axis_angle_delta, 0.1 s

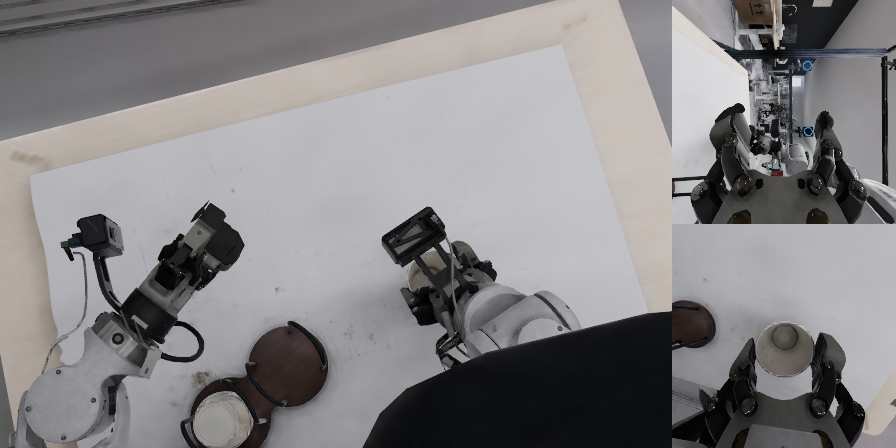R 300 -99 97, 47 17 -87, 34 -94 0, 79. L 400 131 254, 63 -78 0, 0 0 100, 86. Camera 188 57 1151, 19 -5 -98, -25 -97 0

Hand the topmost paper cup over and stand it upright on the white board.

right position: 0.0 0.0 -1.2; rotation: -0.63 0.49 0.61 0.3; gripper: 7.7
left position: 0.0 0.0 0.0; gripper: 8.6
